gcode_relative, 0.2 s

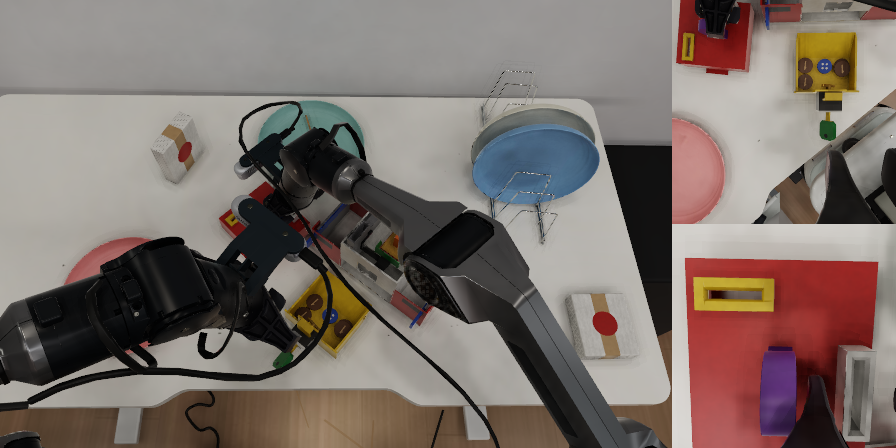R 429 60 51, 16 17 -97, 71 -70 -1, 44. L 190 72 271, 26 -20 -94, -62 -78 -1, 26. Camera -2 1 854, 44 -2 -90, -1 -100 2

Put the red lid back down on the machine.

T1 G91 G1 X0.0 Y0.0 Z0.0 A0.0 B0.0 C0.0 S43.2
